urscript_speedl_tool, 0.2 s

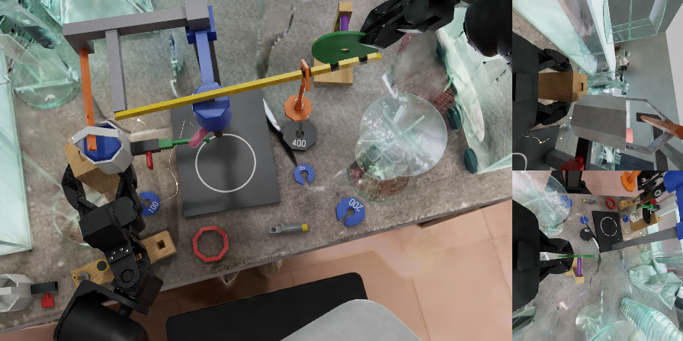R 187 790 420, -50 86 0, 4 3 100, 6. L -289 847 224, -43 21 88, 90 0 44, 60. Camera 977, 0 97 23, 100 0 0

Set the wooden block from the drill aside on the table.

speedl(in_tool([-0.001, -0.001, 0.002, 0.00, 0.00, 0.00]), a=5) # right
rq_move(255) # right
speedl(in_tool([-0.063, -0.027, 0.025, 0.02, -0.05, 0.00]), a=5) # left
rq_move(203) # left
